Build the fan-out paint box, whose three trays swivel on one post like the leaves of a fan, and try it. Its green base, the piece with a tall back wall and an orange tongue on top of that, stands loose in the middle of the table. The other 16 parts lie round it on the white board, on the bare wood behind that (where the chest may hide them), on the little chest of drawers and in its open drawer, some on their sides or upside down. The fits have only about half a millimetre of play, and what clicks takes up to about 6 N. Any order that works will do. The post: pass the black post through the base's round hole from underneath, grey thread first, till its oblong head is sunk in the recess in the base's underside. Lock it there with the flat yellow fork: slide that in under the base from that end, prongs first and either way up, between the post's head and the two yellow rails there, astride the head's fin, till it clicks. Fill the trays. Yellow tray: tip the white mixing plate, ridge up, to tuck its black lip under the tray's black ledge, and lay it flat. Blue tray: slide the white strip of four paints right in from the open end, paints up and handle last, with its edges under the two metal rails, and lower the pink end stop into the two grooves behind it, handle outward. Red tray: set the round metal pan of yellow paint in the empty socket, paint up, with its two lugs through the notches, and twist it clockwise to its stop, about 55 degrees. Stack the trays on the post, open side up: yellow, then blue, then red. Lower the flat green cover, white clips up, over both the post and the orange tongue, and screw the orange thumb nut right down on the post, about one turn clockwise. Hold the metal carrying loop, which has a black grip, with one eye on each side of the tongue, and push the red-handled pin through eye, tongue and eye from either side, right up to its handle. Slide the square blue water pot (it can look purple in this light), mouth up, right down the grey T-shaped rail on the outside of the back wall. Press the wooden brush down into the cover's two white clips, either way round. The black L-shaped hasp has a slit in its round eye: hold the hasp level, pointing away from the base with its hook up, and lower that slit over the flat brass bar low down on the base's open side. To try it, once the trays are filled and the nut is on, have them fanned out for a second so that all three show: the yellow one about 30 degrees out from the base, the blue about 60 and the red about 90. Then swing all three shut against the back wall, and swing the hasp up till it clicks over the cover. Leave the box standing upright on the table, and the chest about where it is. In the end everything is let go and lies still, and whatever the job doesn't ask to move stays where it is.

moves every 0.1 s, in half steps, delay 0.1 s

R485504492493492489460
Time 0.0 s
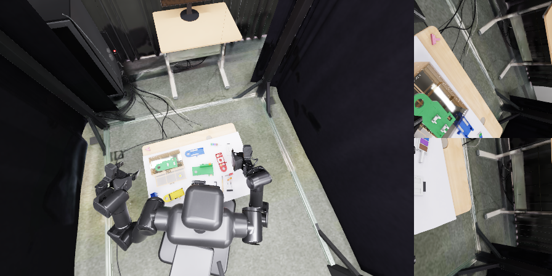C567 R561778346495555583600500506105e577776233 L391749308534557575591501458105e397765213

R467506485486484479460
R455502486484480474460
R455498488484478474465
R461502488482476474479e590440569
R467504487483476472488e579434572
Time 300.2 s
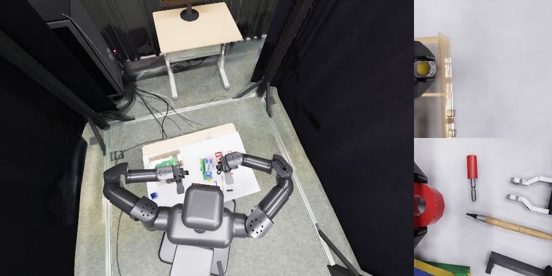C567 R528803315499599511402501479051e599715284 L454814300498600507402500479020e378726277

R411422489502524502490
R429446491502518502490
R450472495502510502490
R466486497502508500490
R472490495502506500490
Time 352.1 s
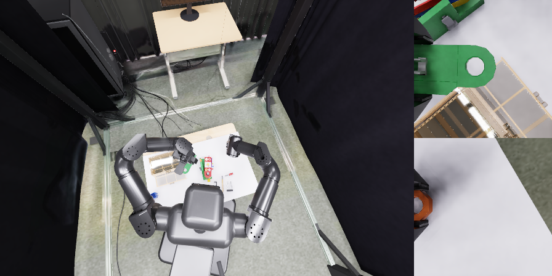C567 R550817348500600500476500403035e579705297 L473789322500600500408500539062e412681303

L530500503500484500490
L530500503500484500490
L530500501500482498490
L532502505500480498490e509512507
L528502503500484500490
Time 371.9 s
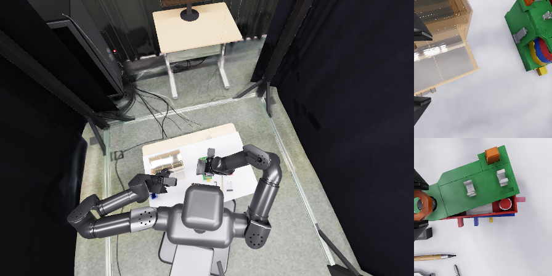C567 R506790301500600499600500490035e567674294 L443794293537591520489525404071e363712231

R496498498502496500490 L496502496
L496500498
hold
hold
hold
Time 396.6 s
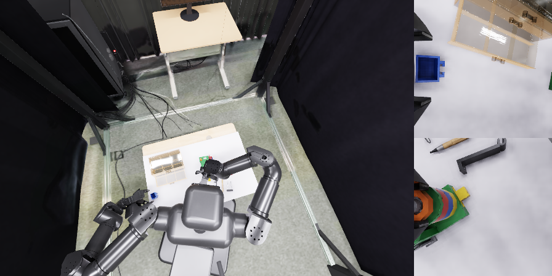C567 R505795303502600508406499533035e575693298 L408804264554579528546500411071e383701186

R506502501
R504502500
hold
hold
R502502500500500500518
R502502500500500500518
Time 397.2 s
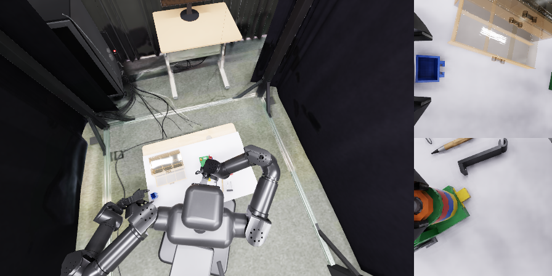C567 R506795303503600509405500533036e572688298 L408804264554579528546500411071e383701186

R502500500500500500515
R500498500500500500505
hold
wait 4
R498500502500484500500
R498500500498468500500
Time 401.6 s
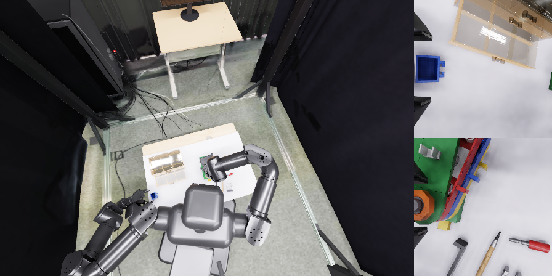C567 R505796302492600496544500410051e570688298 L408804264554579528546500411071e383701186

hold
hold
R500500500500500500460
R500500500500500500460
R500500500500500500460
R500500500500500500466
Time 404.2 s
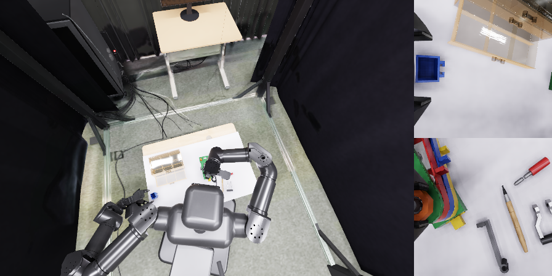C567 R505796303492600504460500408035e573700299 L408804264554579528546500411071e383701186

R502504500498538500490
R502504500500536500490
R502504500500536500490
R502504498500538500490
R502504498498538500490
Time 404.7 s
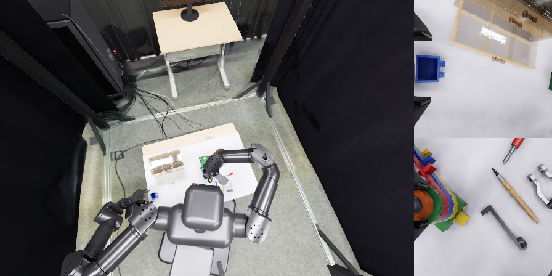C567 R505796304494600507432501427035e577702298 L408804264554579528546500411071e383701186

R502504498498538500490
R500502498500538500490
R500502498500536502490
R500504496498536502490
R502504496498538500490
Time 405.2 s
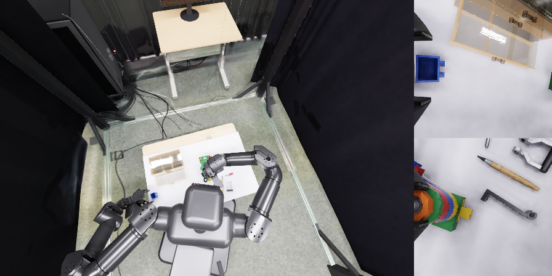C567 R505796304496600508411500454035e582705296 L408804264554579528546500411071e383701186

R500504496500538500490
R500504496500536500490
R500502496498536500490
R500502496498538502490
R500504496500522502490
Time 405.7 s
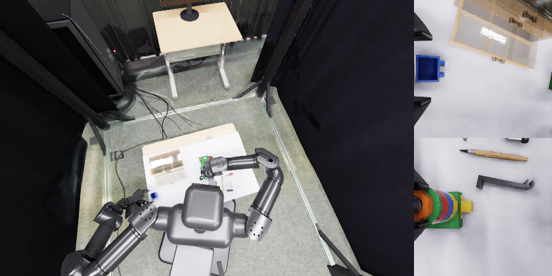C567 R506796304499600509401500487035e585708295 L408804264554579528546500411071e383701186

R500502496
hold
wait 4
R500504498498512500490
R500506498498524500490
R500506498498530500490
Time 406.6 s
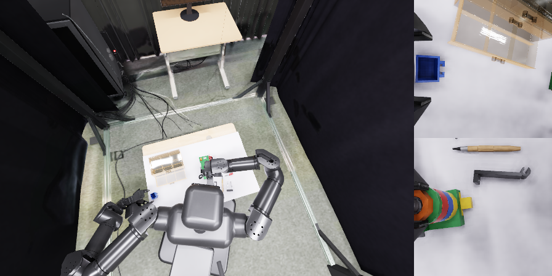C567 R506796304500600509400500498035e586711294 L408804264554579528546500411071e383701186

R500504496500530500490
R502504496500530500490
R502504496498530500490
R500504498498530500490
R500504498500530500490
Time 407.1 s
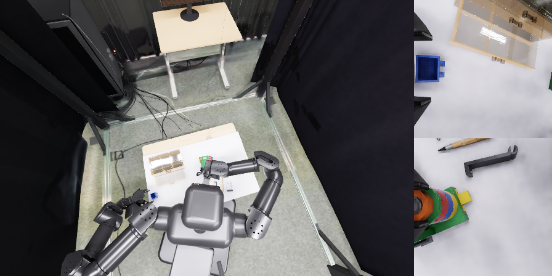C567 R506796304502600509403500525035e586715293 L408804264554579528546500411071e383701186

R500504496500516500490
R500504496
R500504498
R500504498
R500504498
R500504498
R500504498
R500504498
R500504498
R500504498
R500504498
R500504498
R500504498
R500504498498514500490
R500506496498526500490
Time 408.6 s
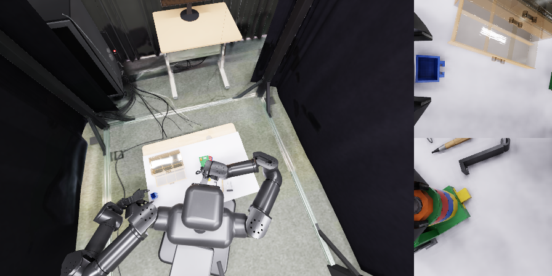C567 R506796304503600509407500536035e585717293 L408804264554579528546500411071e383701186

R500506496498530500490
R500506496498528500490
R500506496500530500490
R500506496500530500490
R500506496498528500490
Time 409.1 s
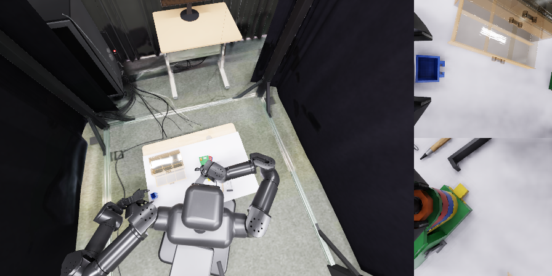C567 R506796304505600508420499560035e583721294 L408804264554579528546500411071e383701186

R500506496498530500490
R500506496498518500490
R500506496
R502506496
R502506496
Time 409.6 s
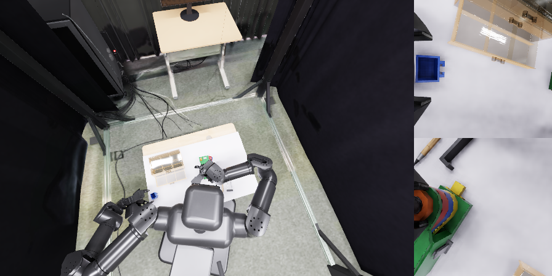C567 R506796304506600507428499569035e581723294 L408804264554579528546500411071e383701186

R500506496
R500506496
R502506496
R502506496
R500506496
R500506496
R502506496
R502506496
R500506496
R500504496500500500518
R502502496500500500518
R500504496498500500515
R500502500500500500505
R498500502500484500500
R498500502498466500500
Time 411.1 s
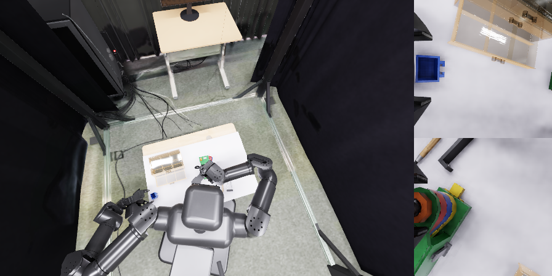C567 R506797303506600506425500566051e582723294 L408804264554579528546500411071e383701186

R502498504498462500500
R503498506500464500500
R503498506500462500500
R503498506500462500500
R501498508500464502500
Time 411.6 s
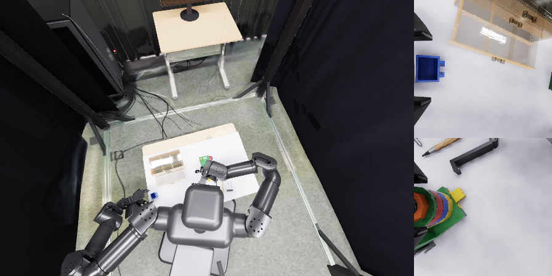C567 R506797302503600506406501535051e585718293 L408804264554579528546500411071e383701186

R501498508500462502500
R501498508502462500500
R501496508502462500500
R501496508502462500500
R501496510502462500500
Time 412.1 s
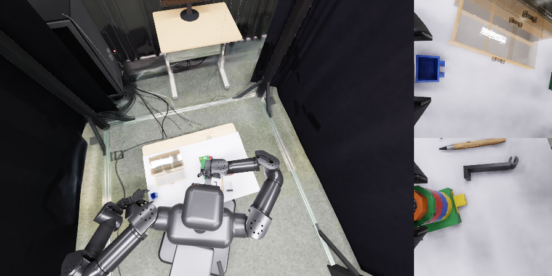C567 R506797302500600506400500500051e586713294 L408804264554579528546500411071e383701186

R499498508502462500500
R499498508502462500500
R499498506502462500500
R499496508502462500500e483468510
R499496506502462500500e481468510
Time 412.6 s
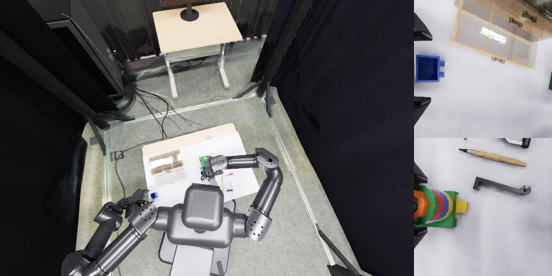C567 R505797302497600505406499466051e583708295 L408804264554579528546500411071e383701186

R501496508504462500500
R499498506504462500500
R499498506504462500500
R499498506504462500500
R499496506504462500500
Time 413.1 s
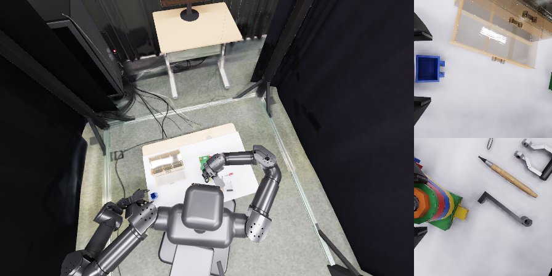C567 R506797303494600506424500435051e579704297 L408804264554579528546500411071e383701186

R497496506502478500500
R495494506500494500500
R498496504
R498496502
R498496502
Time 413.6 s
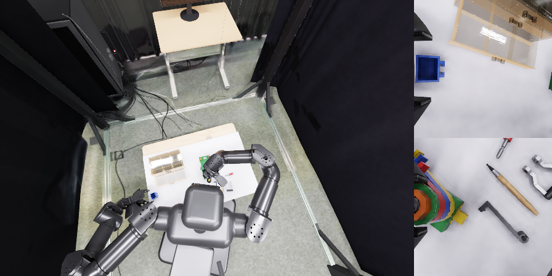C567 R506797303494600506430500428051e577703298 L408804264554579528546500411071e383701186

R498496502
R498496502
R498496502
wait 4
R500500500500500500460
R500500500500500500460
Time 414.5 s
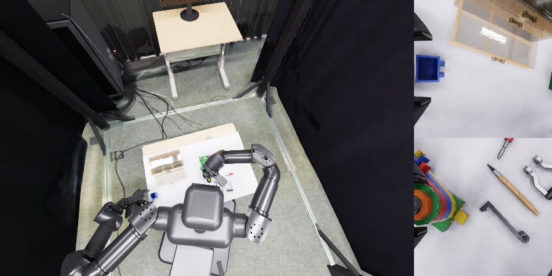C567 R505797303494600506430500428041e577702298 L408804264554579528546500411071e383701186

R500500500500500500460
R500502502502500500466
R500502502502500500466
R500502500500500500466
hold
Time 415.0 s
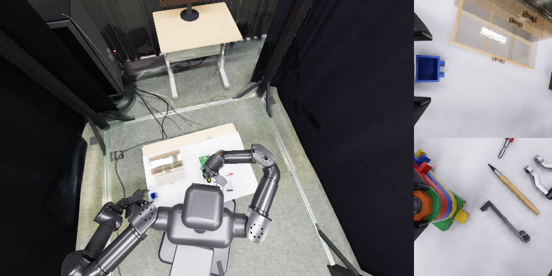C567 R505796303493600506431500428035e578703298 L408804264554579528546500411071e383701186

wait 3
R502502500500512500490
R502504500500526500490
R502504498500530500490
R502504498500530500490
R502504498500530500490
R502504498500530500490
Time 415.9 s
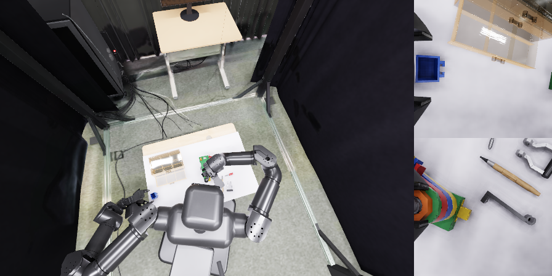C567 R505796304495600508415500447035e581705297 L408804264554579528546500411071e383701186

R502504498500530500490
R502504500500530500490
R502504500500518500490
R502504500
R502504500
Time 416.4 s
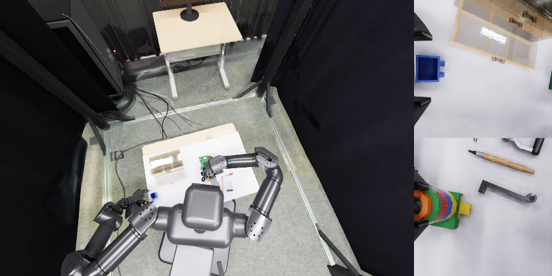C567 R505797304496600509407500464035e583707295 L408804264554579528546500411071e383701186

R502504500
R502504500
R502504500
R502504500
R502504500
R502504500
R502504500
R502504500
R502504500
R502504500
R502504500498514500490
R502504500498526500490
R502504498500530500490
R502504498500530498490
R504504498500530500490
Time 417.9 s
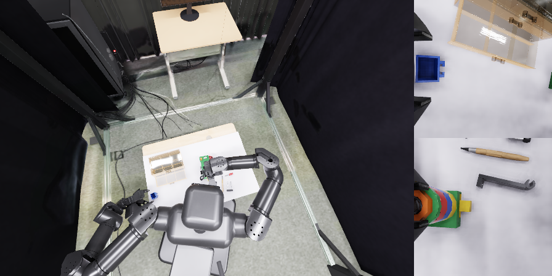C567 R505797304498600509402500483035e585709295 L408803264554579528546500411071e383701186

R502504496500530500490
R504504496498530500490
R503504494498530500490
R502504496498518500490
R503504494
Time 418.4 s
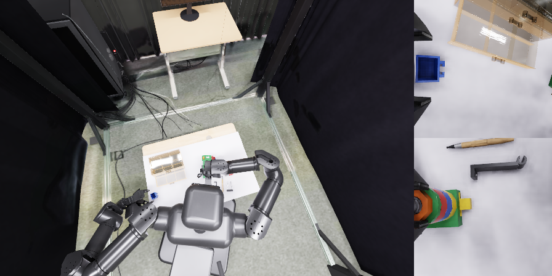C567 R505797304500600510400500506035e586713294 L408803264554579528546500411071e383701186

R502504496
R502504496
R502504496
R502504496
R502504496
R502504496
R502504496
R502504496
R502504496
R502504496
R502504496
R502504496498502498518
R502504496498502498518
R502504496500500500515
R502502496500500500505
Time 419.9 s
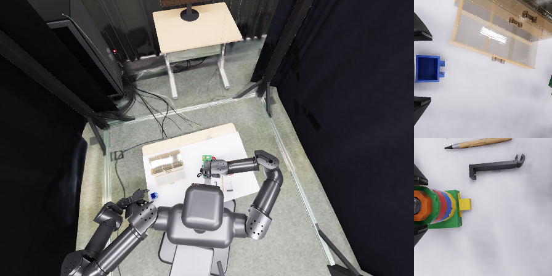C567 R506797304501600509400500507050e586713294 L408803264554579528546500411071e383701186

R502502496
hold
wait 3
R500476498
R500450500
R521452490496498502500
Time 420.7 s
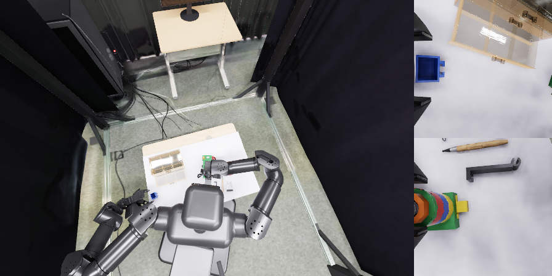C567 R506793303502600508400501507051e588712292 L408803264554579528546500411071e383701186

R548472477492496501500
R544488478494496499500
R544502478494496499500
R553516471490496501500
R555520471490498501500
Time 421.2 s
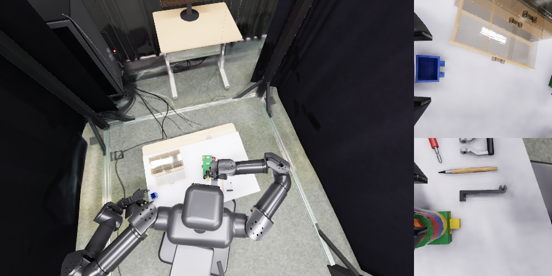C567 R518791296501600501400501503051e597709287 L408803264554579528546500411071e383701186

R553524471490498499500
R555528467490496499500
R551528469490496501500
R551528467490496501500
R553528469490498501500
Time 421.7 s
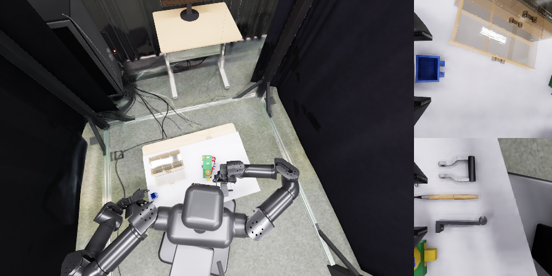C567 R531798289500600493400500499051e607710278 L408803264554579528546500411071e383701186

R551526471490498499500
R532516483494498499500
R523512486496500500500
R523514486496500502500
R523514486494498501500
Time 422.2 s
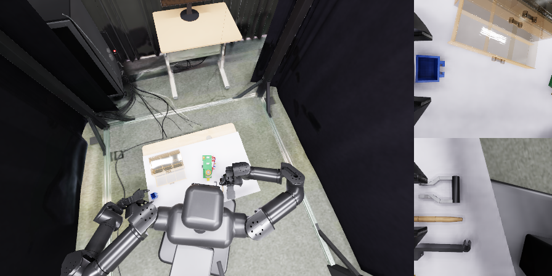C567 R539802283500599487400500498051e612711272 L408803264554579528546500411071e383701186

R521512490
R517508492498500500500
R513506491
R511506493496498500500
R511506493
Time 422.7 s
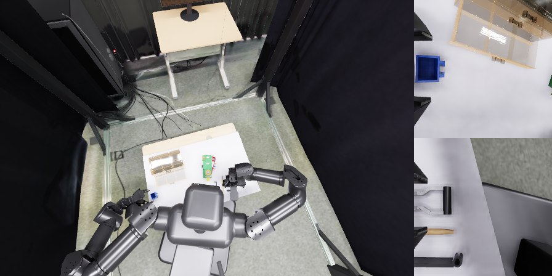C567 R544804281501599484400500497051e614711269 L408803264554579528546500411071e383701186

R513508493
R511506495
R504502496
hold
hold
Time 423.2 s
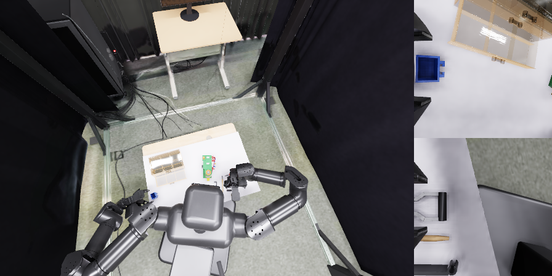C567 R546805280501599483400501496051e615711268 L408803264554579528546500411071e383701186

hold
R499510494498500502509 L506506503500498500483
R499518488498500502509 L510512505500498500483
R501520486498500500506 L514516505500500500488
R499518486 L512514505
R499516488 L512512503
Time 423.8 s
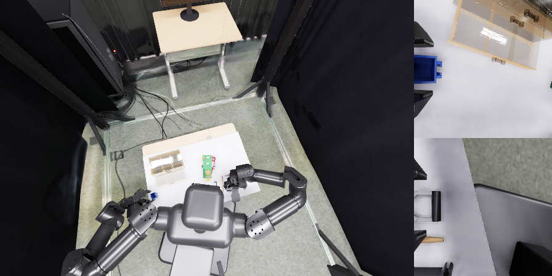C567 R546809278501598482400500497059e615713268 L410806265553580528546500411055e382703187

R499516488 L510512503
R499510492 L506508503
R499510494 L504508500
R498510498 L502510500
R498512496 L502510500
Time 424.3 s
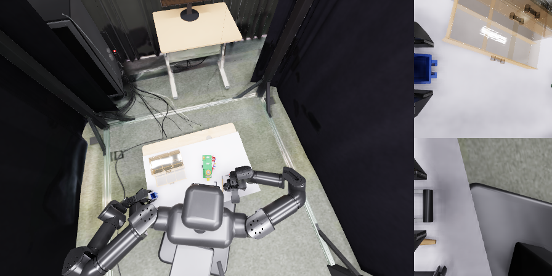C567 R545812276501598482400500496059e614714268 L412808266554579528546500411055e381704188

R500512498 L500510500
R500512496 L500510500
R500510498 L500508500
R498508498 L502506500
R498508500 L500506500
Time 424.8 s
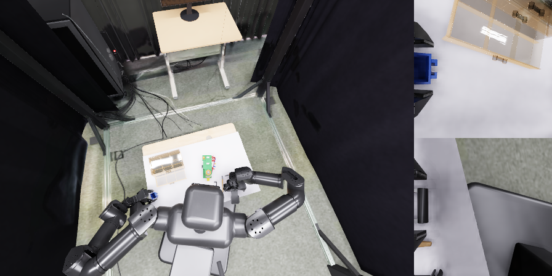C567 R545814275501598482400500496059e614715268 L412810266554579528546500411055e380705189

R500508500 L500506500
R500508500 L500508500
R500506500 L500506500
R500506500 L498506500
R500506500 L498506500
